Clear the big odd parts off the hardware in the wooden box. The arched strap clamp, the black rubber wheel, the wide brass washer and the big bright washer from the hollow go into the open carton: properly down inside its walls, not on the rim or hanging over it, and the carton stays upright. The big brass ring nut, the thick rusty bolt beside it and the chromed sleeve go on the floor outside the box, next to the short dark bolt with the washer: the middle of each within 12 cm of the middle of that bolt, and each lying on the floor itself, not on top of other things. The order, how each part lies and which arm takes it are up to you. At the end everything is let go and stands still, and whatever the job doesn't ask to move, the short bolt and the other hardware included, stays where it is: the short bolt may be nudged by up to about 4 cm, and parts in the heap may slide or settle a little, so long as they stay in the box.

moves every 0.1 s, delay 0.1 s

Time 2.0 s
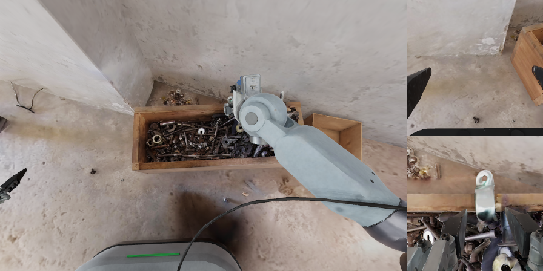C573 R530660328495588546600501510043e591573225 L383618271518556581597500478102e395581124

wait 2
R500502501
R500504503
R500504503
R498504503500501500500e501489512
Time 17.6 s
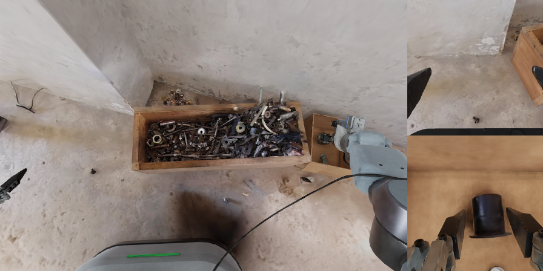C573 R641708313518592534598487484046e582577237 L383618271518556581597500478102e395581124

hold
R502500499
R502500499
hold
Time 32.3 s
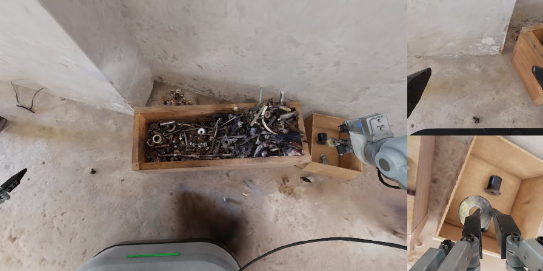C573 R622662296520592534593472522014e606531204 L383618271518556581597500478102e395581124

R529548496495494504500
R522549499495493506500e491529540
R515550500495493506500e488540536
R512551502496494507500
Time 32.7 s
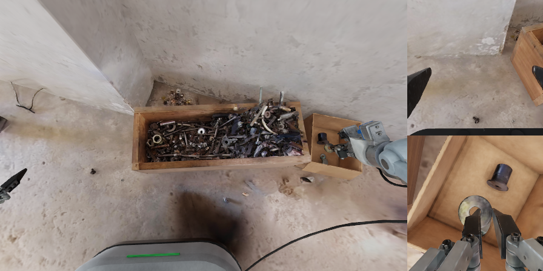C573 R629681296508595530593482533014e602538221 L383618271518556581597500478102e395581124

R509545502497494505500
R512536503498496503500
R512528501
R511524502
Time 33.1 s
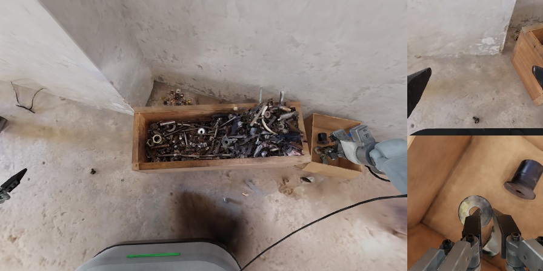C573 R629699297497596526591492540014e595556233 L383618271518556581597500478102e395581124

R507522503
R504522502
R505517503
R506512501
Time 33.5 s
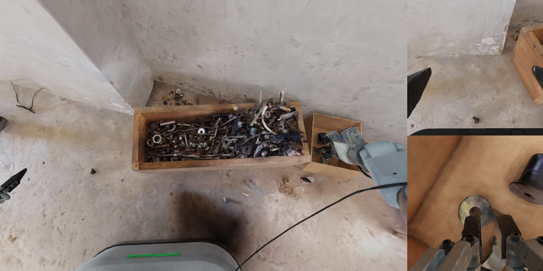C573 R630708298497597526591492541014e587568237 L383618271518556581597500478102e395581124

R507505501500500499514
R505501500500500499508
R504499501500500499505
hold
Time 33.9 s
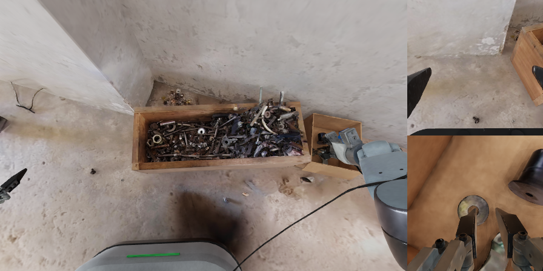C573 R631711298497597526591492541022e584574238 L383618271518556581597500478102e395581124

hold
hold
hold
R500491499
R500481498
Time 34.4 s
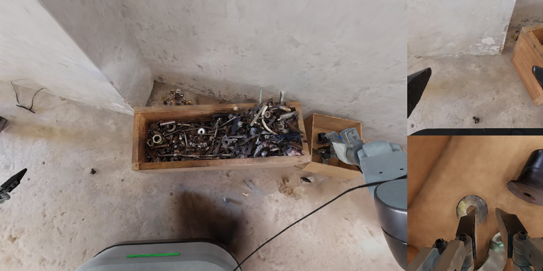C573 R631710299498597526591491541022e585572238 L383618271518556581597500478102e395581124

R500466495499500500500
R497458493497499499500
R493450493489496495500
R491446493482492491500
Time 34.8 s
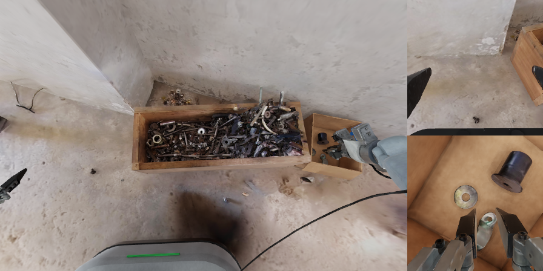C573 R634696295502598520590489543022e594554235 L383618271518556581597500478102e395581124

R488443500481491490500e508462497
R489444499480491489500e503472502
R482448504485492494500
R473454507490492499500
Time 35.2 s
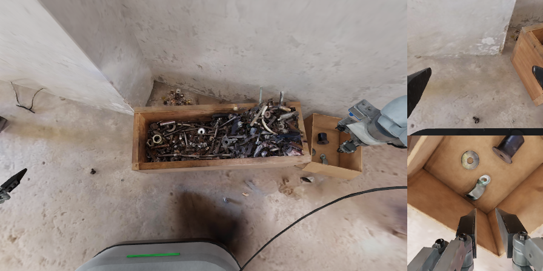C573 R632673292517598492582491556022e598538233 L383618271518556581597500478102e395581124

R463463507500493511500
R453468511509494521500
R451473509511495524500
R443478513512494525500
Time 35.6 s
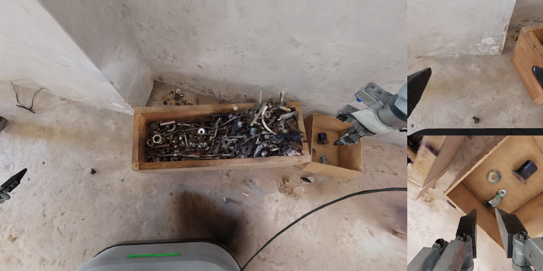C573 R617659295500600494576504564022e601531227 L383618271518556581597500478102e395581124

R438483514510494517522
R440487511507495509522
R430491512506494507516
R430494510505495505505
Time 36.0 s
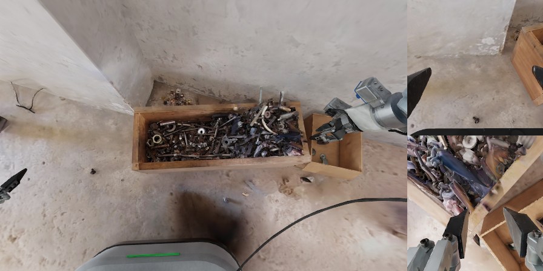C573 R592652301479598506569511571041e603530220 L383618271518556581597500478102e395581124

R431497507504495504500
R430497508505494503500e499507503
R430498507505494503500e498509506
R429498507505494504500
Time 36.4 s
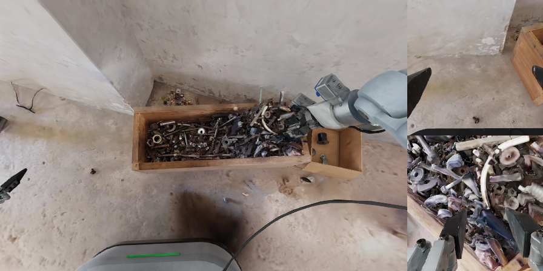C573 R566651305474596512564508576044e603531221 L383618271518556581597500478102e395581124

R430498507504494504500
R432498506504495503500
R433498506504495503500
R432498506504494504500
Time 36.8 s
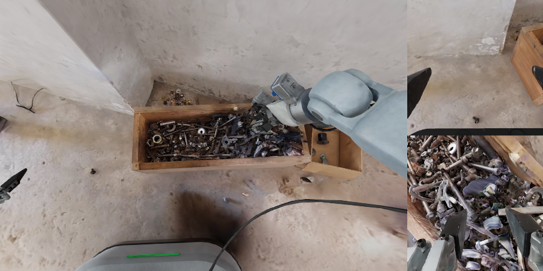C573 R539650309469594516559506581044e600534228 L383618271518556581597500478102e395581124

R432499507505494504500
R434501507505495503500
R444516505504490500500
R455530504503485496500
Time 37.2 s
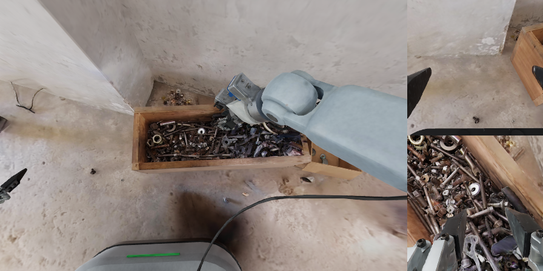C573 R512651312464591520551502586044e595538240 L383618271518556581597500478102e395581124

R477541502501483493500
R490546501500482491500
R499549502500483490500
R500549501500483490500
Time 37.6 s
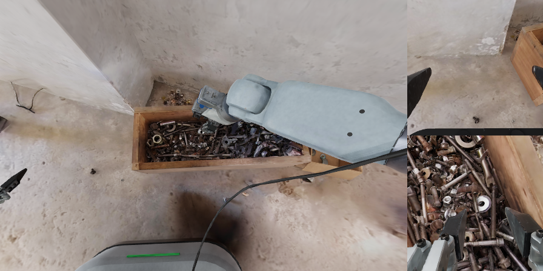C573 R502667313469594513527496596044e583543256 L383618271518556581597500478102e395581124

R502545501500485491500
R502541501500486492500
R502528501500490494500
R502518501500495496500
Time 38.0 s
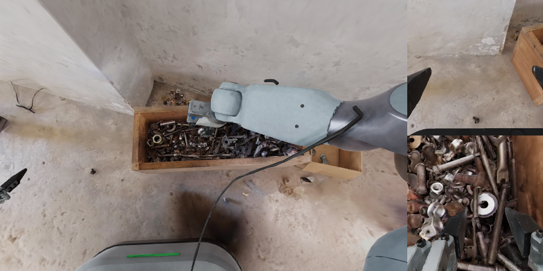C573 R501684313478597507505494600044e571549266 L383618271518556581597500478102e395581124

R502508501
R501503499
hold
hold
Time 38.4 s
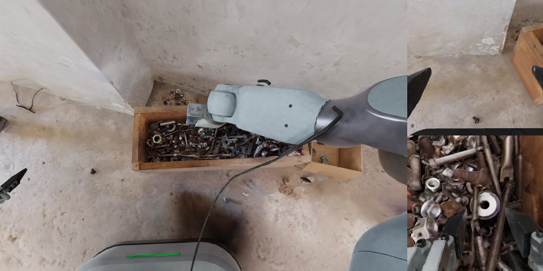C573 R501687313480598507502493600044e568550268 L383618271518556581597500478102e395581124

R501503500
R501505500
R501507500500499500500
R500505500
R500505500
R499506500
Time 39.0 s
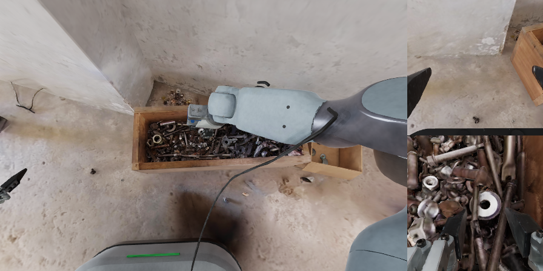C573 R501689313480598507501493600044e567552268 L383618271518556581597500478102e395581124

R499506500
R499504500
R499504501
R498505501
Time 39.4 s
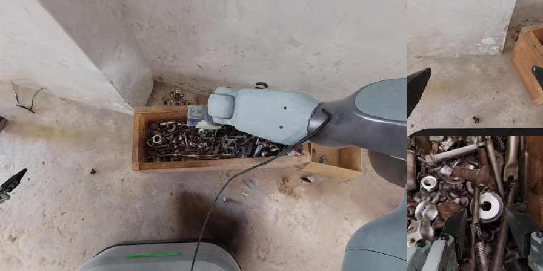C573 R501691313480598506501494600044e566553268 L383618271518556581597500478102e395581124

R498506501
R499504501
R499503500
R499502501
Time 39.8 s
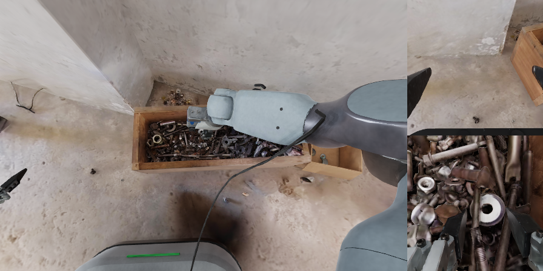C573 R501693313480598506501494600044e565554268 L383618271518556581597500478102e395581124

R499503500
R499503501
R499503501e496498503
R500500500
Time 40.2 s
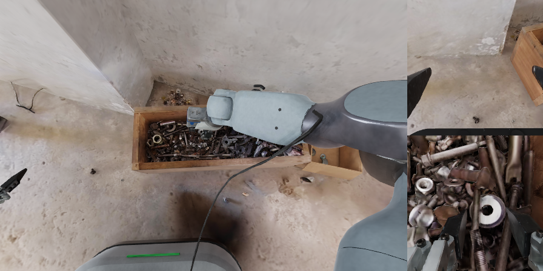C573 R500693314480598507501494600044e565554269 L383618271518556581597500478102e395581124

R500500500
hold
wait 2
R500500500500500500495
R500500500500500500495
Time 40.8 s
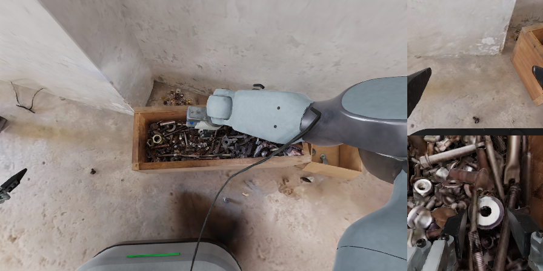C573 R500693314480598507501493600043e564554269 L383618271518556581597500478102e395581124

R500500500500500500494
R500500499500500500494
R500500499500500500494
R500501500500500500494
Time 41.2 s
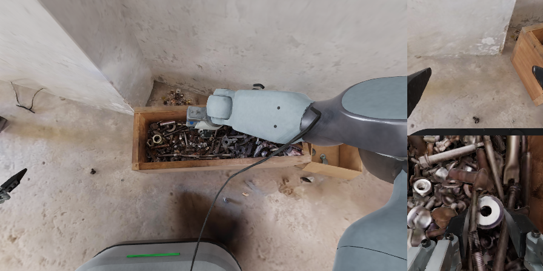C573 R500693314480598507501493600038e564554269 L383618271518556581597500478102e395581124

R500501500500500500495
R500500499500500500495
R500500499500500500507
hold
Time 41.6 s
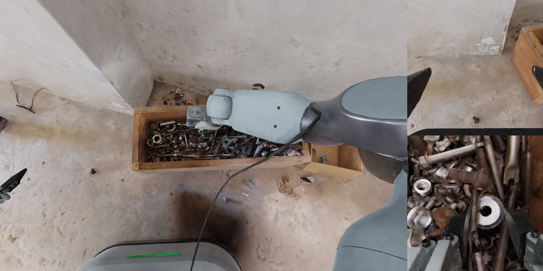C573 R500693314480598507501493600038e564554269 L383618271518556581597500478102e395581124

hold
hold
R500500500502501500500
R500499500504501500500
R500499499504501501500
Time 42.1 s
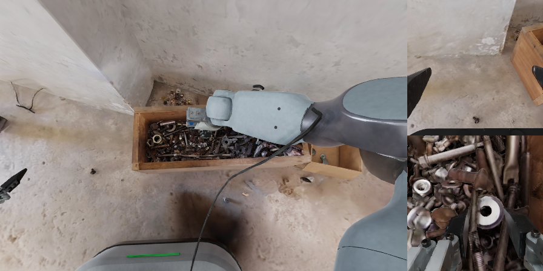C573 R500693314480598509501491600038e565554269 L383618271518556581597500478102e395581124

R500499498504501500500
R501495499504501500500
R501491500
R501485501
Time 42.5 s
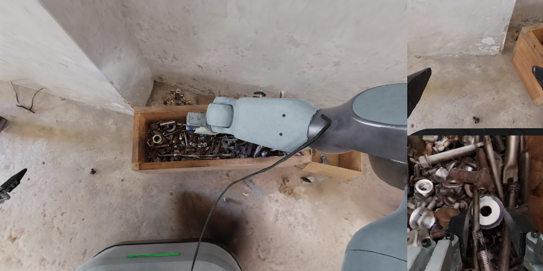C573 R501692313480597514503486599038e568553267 L383618271518556581597500478102e395581124

R500481502500501501500
R500470502497504505500
R499461501494507508500
R499446505492509510500
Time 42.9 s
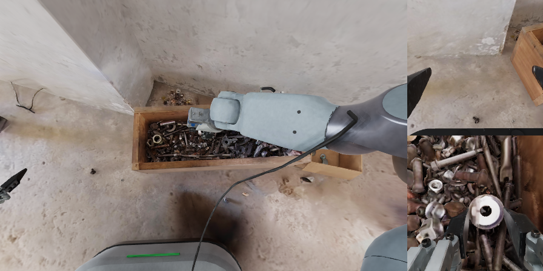C573 R501684313477597511507490599038e573548265 L383618271518556581597500478102e395581124

R498437503490510512500
R506433505489513514500
R514436502487514515500
R538456500491512506500
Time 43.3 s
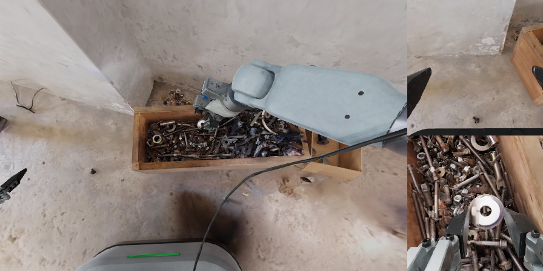C573 R502659312460592500523510597038e583539257 L383618271518556581597500478102e395581124

R556474499496510497500e526488467
R564490493497509494500e524493467
R563497492497508495500
R565500492497508494500
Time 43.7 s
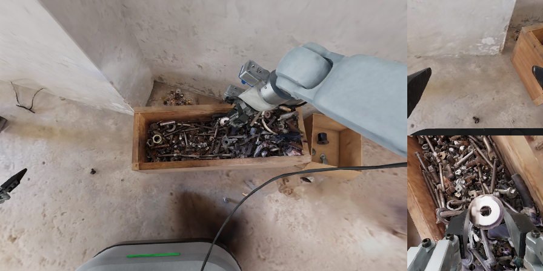C573 R521650310461592499536516592038e592534245 L383618271518556581597500478102e395581124

R567502492497509494500
R567501492496508494500
R568501492496508494500
R569501494497509494500
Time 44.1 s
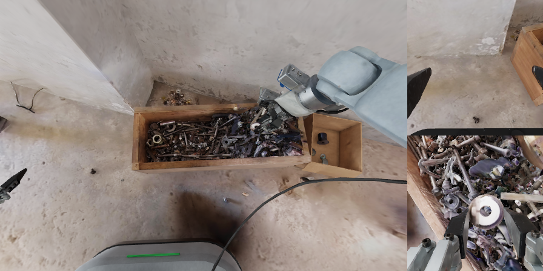C573 R551651305469595497548518586038e598531235 L383618271518556581597500478102e395581124

R569502493497509494500
R568502493497508494500e506504484
R569501492497508494500e505505486
R568503493497509494500
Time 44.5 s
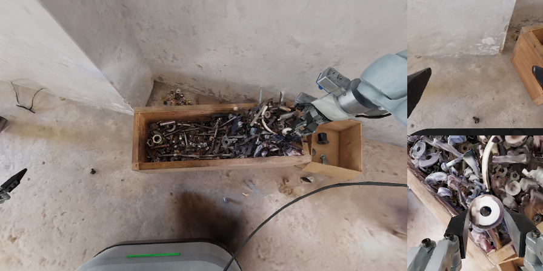C573 R578652301478597495558518579038e600531229 L383618271518556581597500478102e395581124

R569504493497509494500
R569509491498513491500
R570514490498517488500
R566519488498520487500
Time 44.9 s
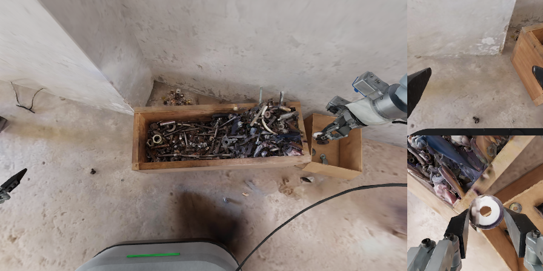C573 R605655298487599494572513568038e601533227 L383618271518556581597500478102e395581124

R566523488498522485500
R555531491499522486500
R547537494500523487500
R533543496506523493500e495529505
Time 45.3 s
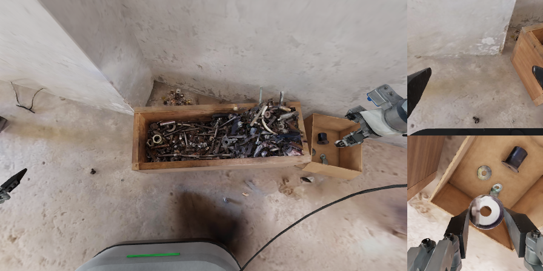C573 R629666295505600494591498542038e600538229 L383618271518556581597500478102e395581124

R523547499511522498500e497531495
R515550498513522500500
R509551501512521500500
R503545501510516500500
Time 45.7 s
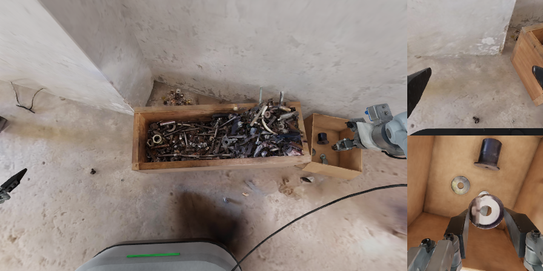C573 R637685295508599508599491509038e598550230 L383618271518556581597500478102e395581124

R504538502508513499500
R505529501504508499500
R504525501
R504522503
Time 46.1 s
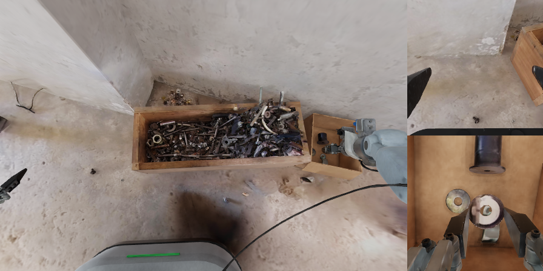C573 R637701296510598515599491494038e593561232 L383618271518556581597500478102e395581124

R506522503
R506518502
R507513501
R507505500501500499514
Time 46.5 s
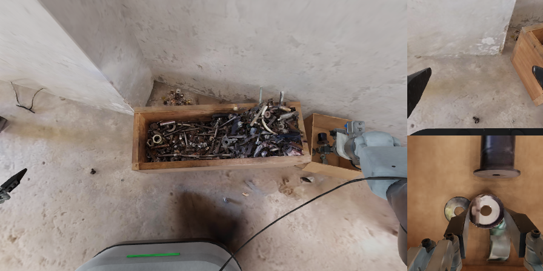C573 R636709297509598515599492493038e586571237 L383618271518556581597500478102e395581124

R506500500501500499514
R503499500500500500511
R502499500
hold
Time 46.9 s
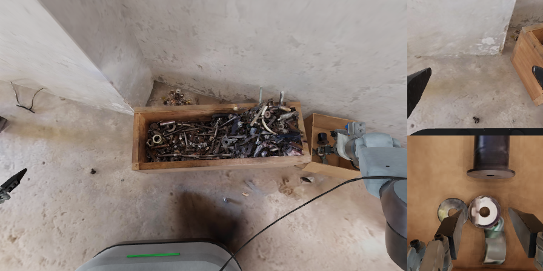C573 R638710297510598516599491493051e584573237 L383618271518556581597500478102e395581124

hold
hold
R499490499
R499480498
R497465499
